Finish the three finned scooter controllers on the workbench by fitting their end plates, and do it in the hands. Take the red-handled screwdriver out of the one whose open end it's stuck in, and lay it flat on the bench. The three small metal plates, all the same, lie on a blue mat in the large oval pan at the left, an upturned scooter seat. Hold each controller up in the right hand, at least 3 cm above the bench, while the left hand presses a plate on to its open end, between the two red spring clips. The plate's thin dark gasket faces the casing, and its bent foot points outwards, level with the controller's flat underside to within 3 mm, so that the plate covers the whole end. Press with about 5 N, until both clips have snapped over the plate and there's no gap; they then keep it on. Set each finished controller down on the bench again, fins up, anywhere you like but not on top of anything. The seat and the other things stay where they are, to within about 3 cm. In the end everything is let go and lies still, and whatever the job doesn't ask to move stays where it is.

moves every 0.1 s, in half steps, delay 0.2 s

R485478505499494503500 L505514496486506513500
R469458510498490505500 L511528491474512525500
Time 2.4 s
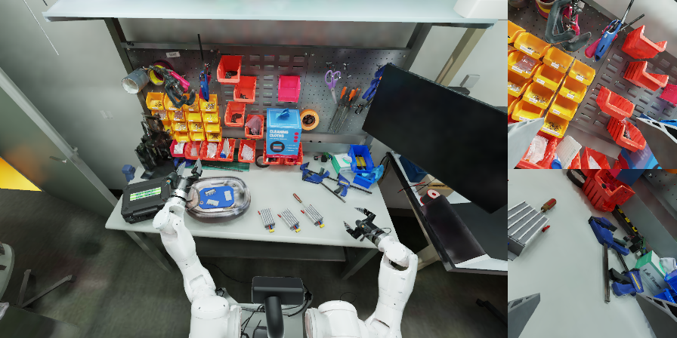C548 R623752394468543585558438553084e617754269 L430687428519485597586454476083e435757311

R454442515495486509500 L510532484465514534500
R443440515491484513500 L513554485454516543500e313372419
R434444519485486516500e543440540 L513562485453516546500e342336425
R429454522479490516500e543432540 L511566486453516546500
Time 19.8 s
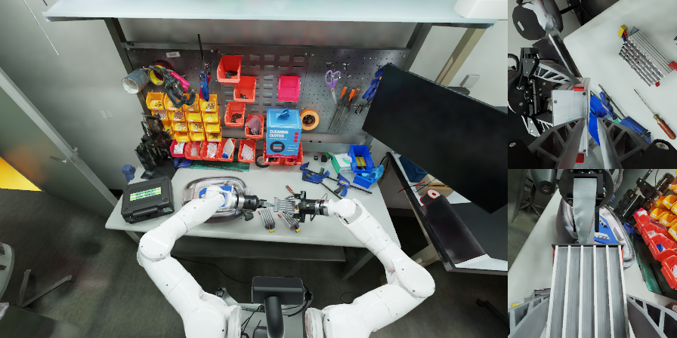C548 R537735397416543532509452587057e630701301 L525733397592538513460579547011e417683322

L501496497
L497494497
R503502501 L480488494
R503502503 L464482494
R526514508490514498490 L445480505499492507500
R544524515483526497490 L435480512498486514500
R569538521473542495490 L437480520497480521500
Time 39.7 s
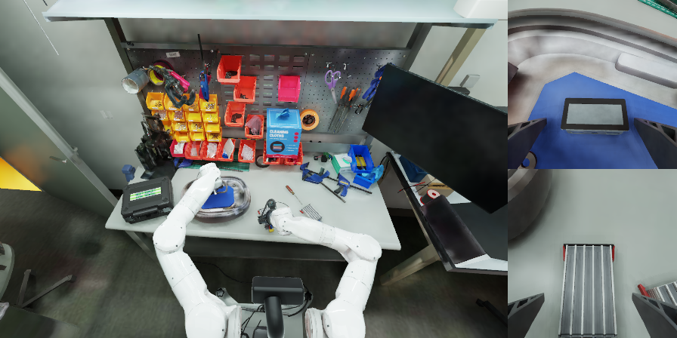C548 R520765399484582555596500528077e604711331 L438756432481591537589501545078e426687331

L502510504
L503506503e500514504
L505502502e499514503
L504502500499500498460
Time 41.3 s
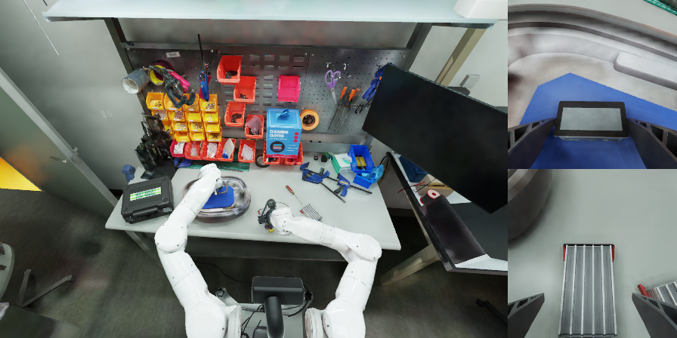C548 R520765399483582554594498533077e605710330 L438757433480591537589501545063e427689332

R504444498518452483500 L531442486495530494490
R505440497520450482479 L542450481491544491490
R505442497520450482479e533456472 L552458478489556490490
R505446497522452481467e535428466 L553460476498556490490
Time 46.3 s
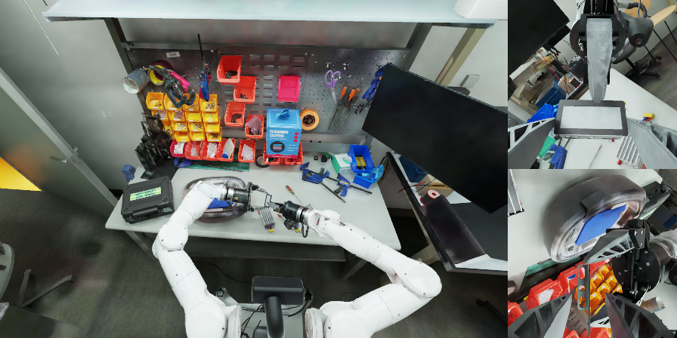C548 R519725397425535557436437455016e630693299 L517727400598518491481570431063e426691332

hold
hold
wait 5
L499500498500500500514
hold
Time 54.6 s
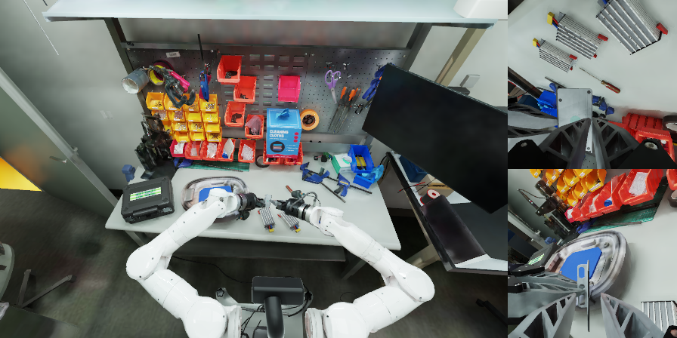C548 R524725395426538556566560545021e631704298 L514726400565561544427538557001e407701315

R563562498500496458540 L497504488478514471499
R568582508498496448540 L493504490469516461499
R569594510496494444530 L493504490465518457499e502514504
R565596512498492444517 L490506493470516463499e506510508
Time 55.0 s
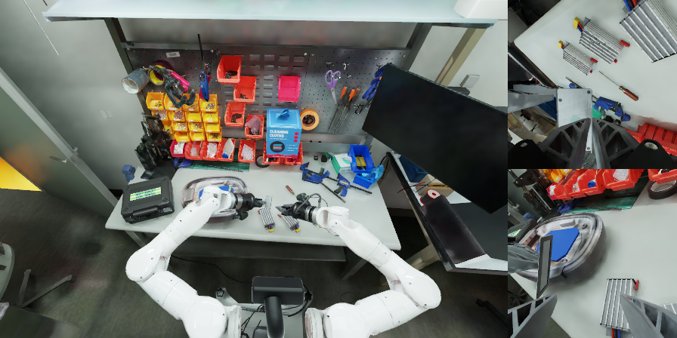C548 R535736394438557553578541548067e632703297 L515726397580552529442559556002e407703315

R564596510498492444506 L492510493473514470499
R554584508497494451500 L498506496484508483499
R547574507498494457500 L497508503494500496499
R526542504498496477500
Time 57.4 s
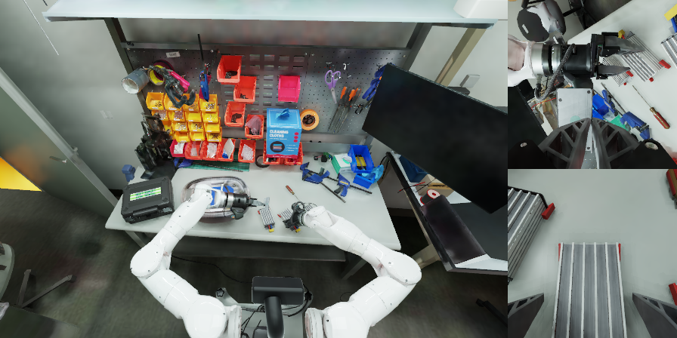C548 R549773401469582549585500553077e625703310 L514727395592537512462579548002e408705316

R497512508e492486510
R495512509e492484510
R499508507
R501504502
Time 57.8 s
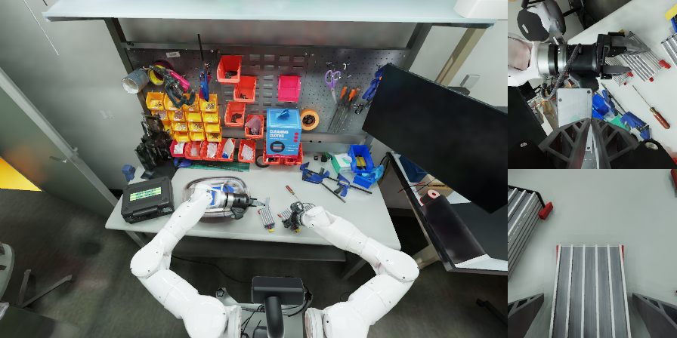C548 R548776402469582549585500553077e624703311 L514727395592537512462579548002e408705316

hold
R501498502500500500460
R501498502500500500460
R501498502500500500460
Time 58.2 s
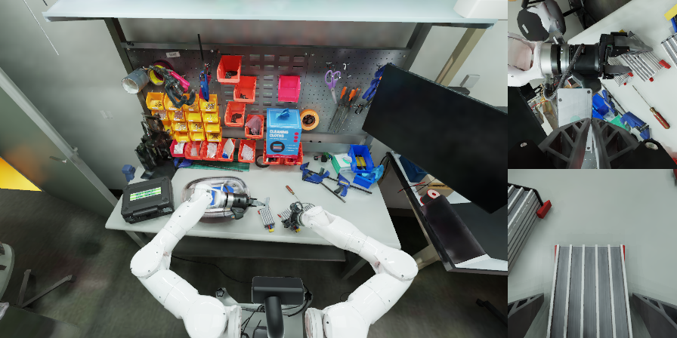C548 R548777402470582549585500553060e624702312 L514727395592537512462579548002e408705316

R501498502500500500460
R501498502500500500460
R501500502500500500460
hold
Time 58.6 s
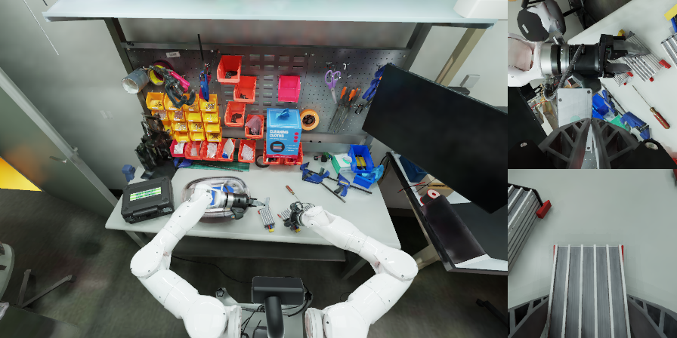C548 R548777402469582548585500553057e624701312 L514727395592537512462579548002e409705317

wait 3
R500482500 L522512501499502498499
R500462500 L546522503497504497499
R495440503508490503490 L539520498496504500499
R492428502515480504490 L513508499
R488424497524468504490 Le500482500
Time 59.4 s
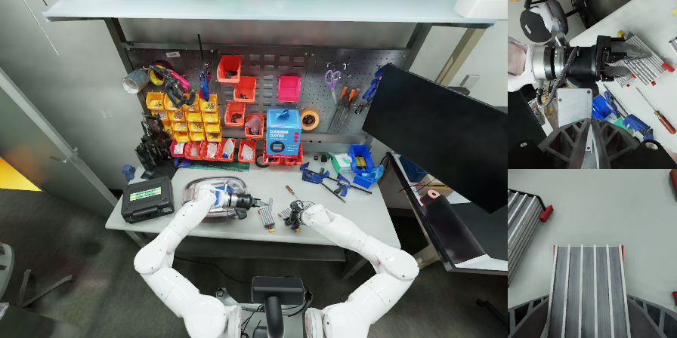C548 R548770402468581548583500556057e625700310 L519729396593536510464580548002e410705319

R482422495533456505490 Le500478500
R482426490536450506490 L499504498
R483432488534450506490
R484440490534450506490
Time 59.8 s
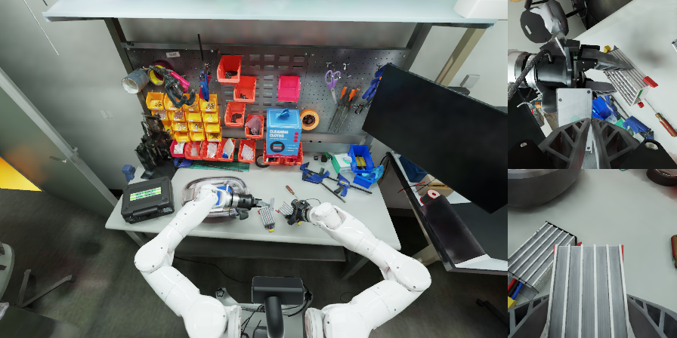C548 R543753401446567551558485580057e629699302 L519729396593536510464580547002e411703319

R488442492536450507490
R490446492536452506490 Le500478500
R489450494536452506490 Le502476499
R489458496531456505490
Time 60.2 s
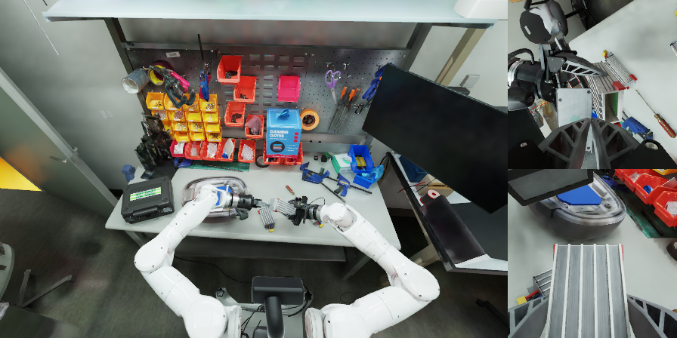C548 R539742399427552544530467590057e631699299 L519729396593536510464580548002e411703319

R490466498526464504490
R494478501514482502490
R499492503
hold
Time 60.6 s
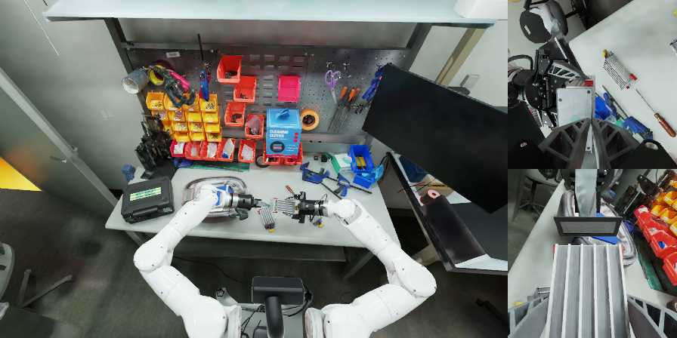C548 R537735397416543532508451587057e630699301 L519730396593537510463580547002e411701319

hold
hold
hold
hold
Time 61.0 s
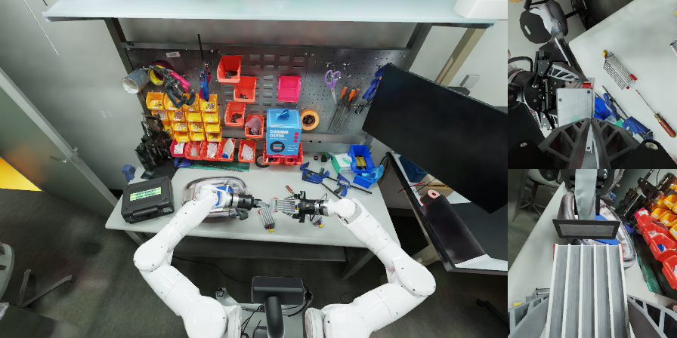C548 R537735397416543532508451587057e630699301 L519730396593536510463580548002e411700319

hold
L503502503500498500499
L511504504501496502499
L514508502501496502499
L516506501501496502499
L512508501
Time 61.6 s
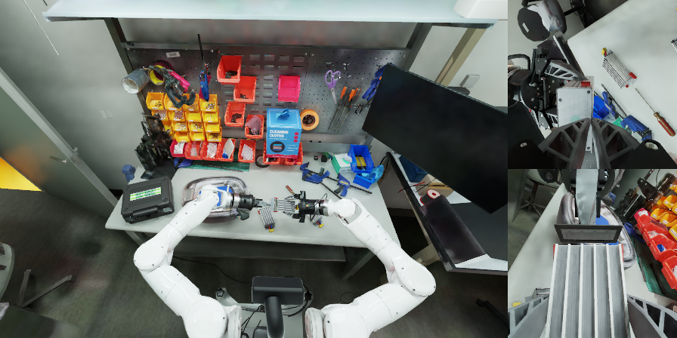C548 R537735397416543532508451587057e630699301 L522730396592536513462580547002e411700320

L509506500
L505506502
L505506502
L506508504
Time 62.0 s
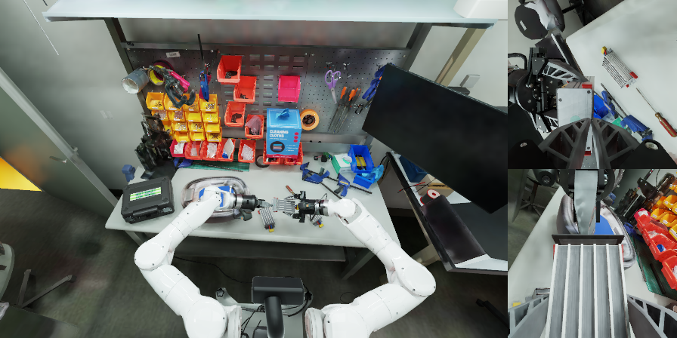C548 R537735397416543532508451587057e630699301 L523731396592537513461579547002e411700320

L505508502
L504508500
L504508500
L504508500
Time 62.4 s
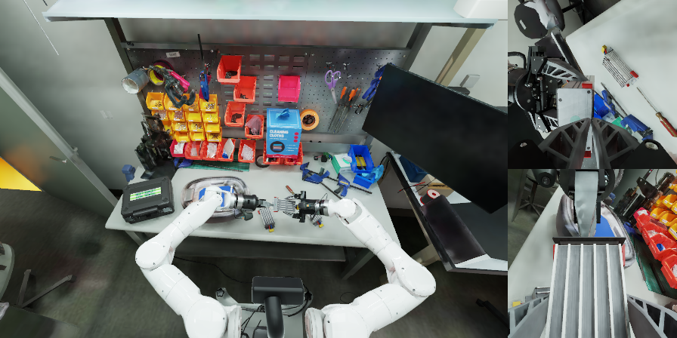C548 R537735398416543532508451587057e630699301 L524731397592537514461579547002e412700321

L504506500
L504506500
L504506500
L504506500
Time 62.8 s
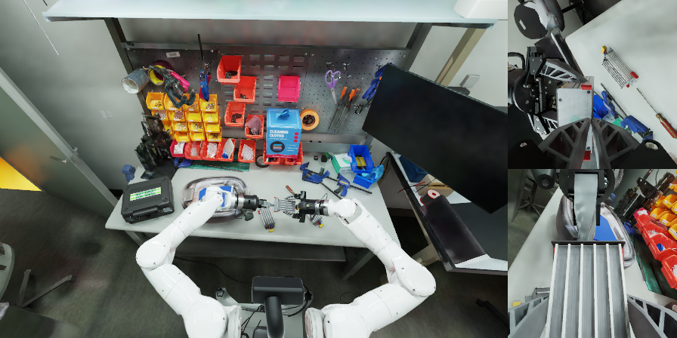C548 R537735398416543532508451587057e630699301 L525731397592537514461579547002e412700321

L504506500
L504506498
L502504499
L500500500
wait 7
L500502500500500500514
L500502500500500500511
L500500500500500500507
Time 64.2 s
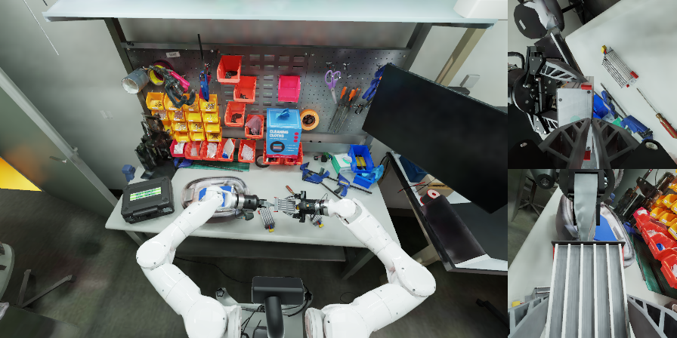C548 R537735397416543532508451587057e630699301 L525731397592537514461579547008e412700321

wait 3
L499498498
L495498498
R503502501 L479490497
R503502503498502501490 L461486496
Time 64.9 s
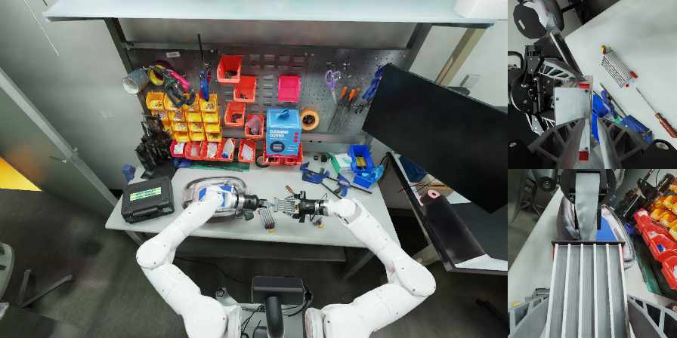C548 R537735397416543532508451587057e630699301 L525731397592537514461580547011e412700320

R509512505490514498490 L434476500
R512522508483524497490 L419472500
R516534506476536496490 L406468506
R521548508467548495490 L402470508
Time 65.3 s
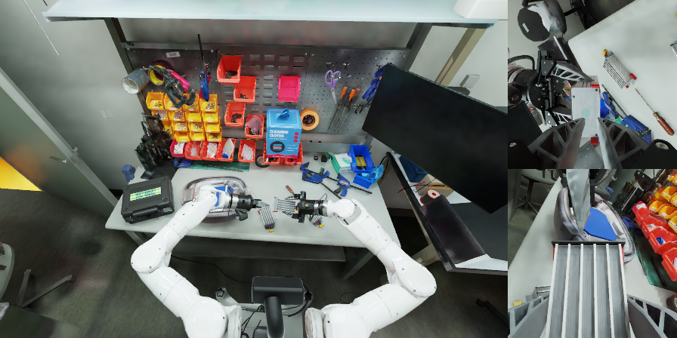C548 R538737398419546536515457589057e630699300 L514727395592537512462580547011e408699316

R520556506464552494490 L400470508e480484467
R520560506464552494490 L400470508e487460471
R518564505464552494490 L411476508
R518568505464552493490 L420484508
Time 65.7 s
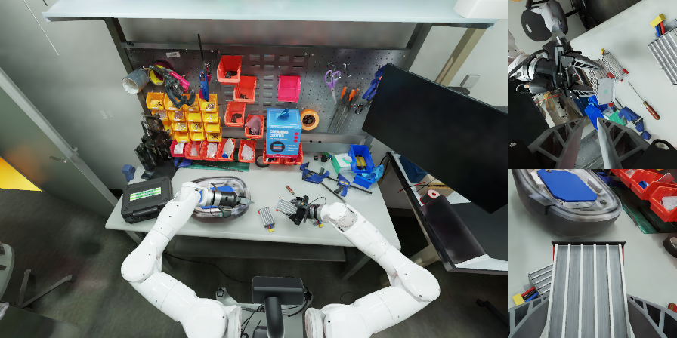C548 R543748401439561550549479585057e630700299 L496720394593536512463580548011e405696310

R516570506464550493490e479518545 L452494507
R516572506466548494490e473522552 L479502507
R512566508474538496490 L495504503
R510564507481528498490 L495504503e504480498
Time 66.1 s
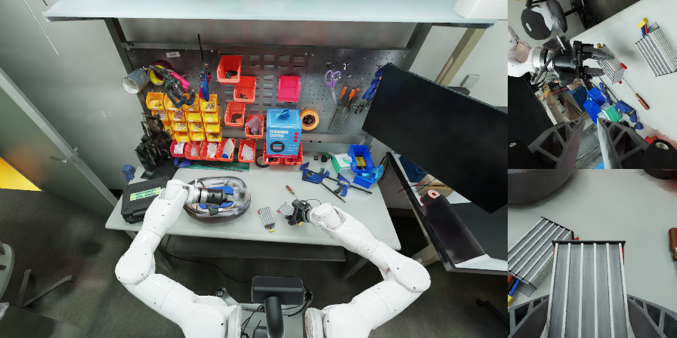C548 R547763402462577551577496563057e627701306 L487717395592536513462580547011e404690307

R509554505490514498490 L495504503e505476497
R505544502 L493506503
R507530501 L496500502
R504522500e497490503
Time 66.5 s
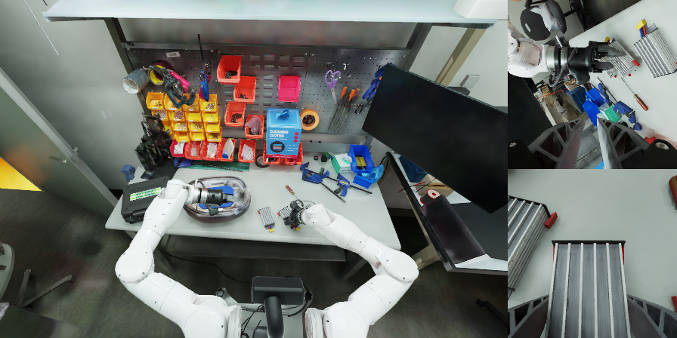C548 R548773403469581549584500554057e624703311 L486718395592537513461580547011e405688307

R504512500e497484503 Le505474497
R506508499 Le508472498
R504504500499502498521
R503502501500502500521
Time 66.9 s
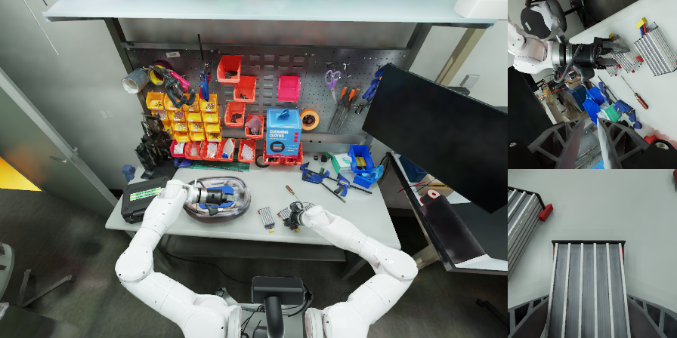C548 R548776403469582549584500554057e624702312 L486718395592537514461579547011e405686307

R503502501500500500516
R504504498
R506504499
R504504500
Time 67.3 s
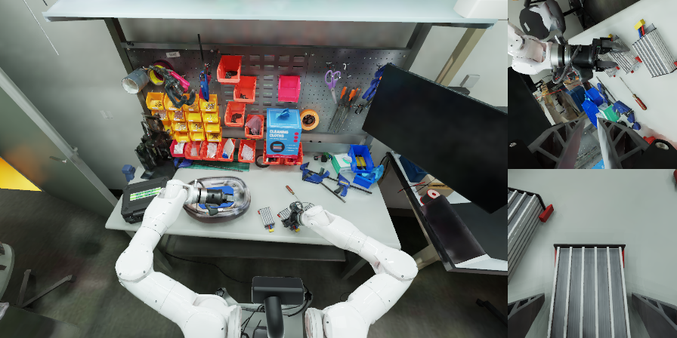C548 R548776403469582549584500554076e624702312 L486718395592537514461579547011e406685307

R504502500
R505490496
R507480490
R507450481
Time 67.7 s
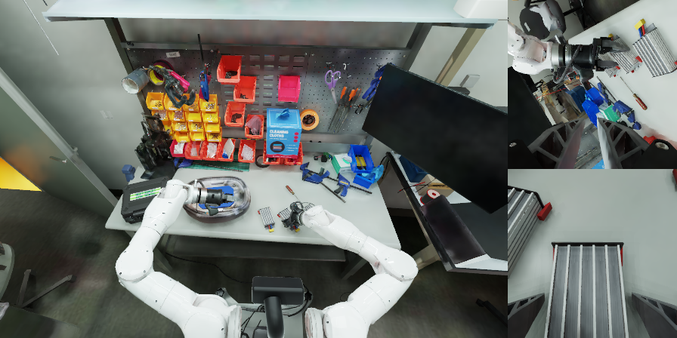C548 R549776402469582548584500554076e624702311 L486718395592537514461579547011e406684307

R510426473 Le507480501
R506416475 Le509474500
R503420477 L496504500
R499452487e505476487
